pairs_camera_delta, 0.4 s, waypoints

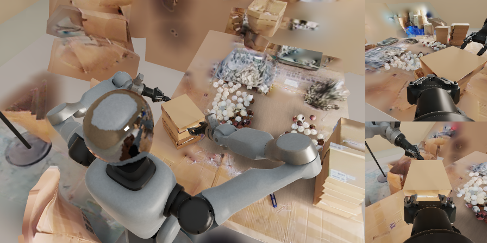R 57 23 1307, -40 -12 91, 86 -40 33, 71. L -61 -116 1422, 87 31 38, -2 80 -60, 0. Camera 1273, 0 -62 -78

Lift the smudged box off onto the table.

R: position x=+2 y=+11 z=-15 rotation rx=+1.0 ry=-0.8 rz=-0.5 grip=-1 | L: position x=+6 y=+22 z=-23 rotation rx=-0.3 ry=+0.9 rz=+0.6
